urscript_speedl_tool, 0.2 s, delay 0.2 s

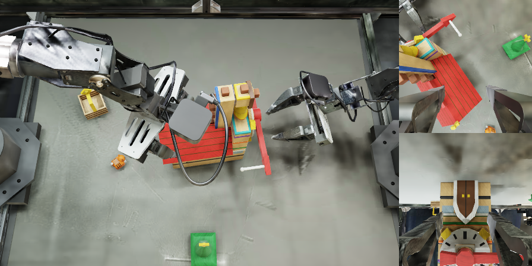R 162 770 341, -86 50 -12, 14 0 -99, 54. L -31 617 250, 44 90 -9, -45 13 -88, 53. Camera 839, 0 92 38, 100 0 0

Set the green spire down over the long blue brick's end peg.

speedl(in_tool([0.000, 0.000, 0.000, 0.00, 0.00, 0.00]), a=5) # right
rq_move(0) # right
speedl(in_tool([0.028, 0.040, 0.004, -0.11, 0.01, 0.43]), a=5) # left
rq_move(5) # left
